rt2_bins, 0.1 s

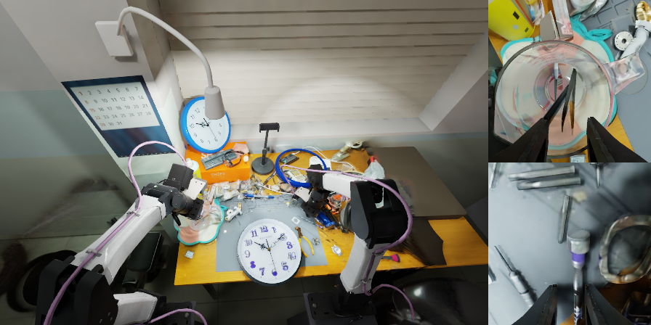R 322 -277 13, -2 0 -100, 61 -79 -1, 19. L 301 180 149, 35 -16 -92, -43 -90 0, 27. Camera -66 27 822, 65 -4 -76, -6 -100 0

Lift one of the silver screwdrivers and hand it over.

0 128 128 127 128 130 128 203 128 128 130 128 128 128 175
